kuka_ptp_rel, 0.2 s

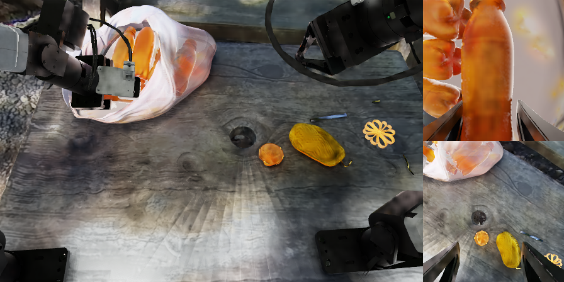R joints 27 62 72 -67 -2 -2, 228 -186 267, 48 28 -83, 50 -87 0, 65. L joints -19 99 50 -13 7 77, 357 169 38, 41 -27 -87, -89 7 -44, 54. Camera -83 -1 550, 51 -7 -86, -7 -100 3

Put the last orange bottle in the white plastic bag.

R: GRIP(66.4)
L: PTP_REL {A1 0.01, A2 -0.13, A3 -0.16, A4 -0.10, A5 0.05, A6 0.01}
L: GRIP(58.4)
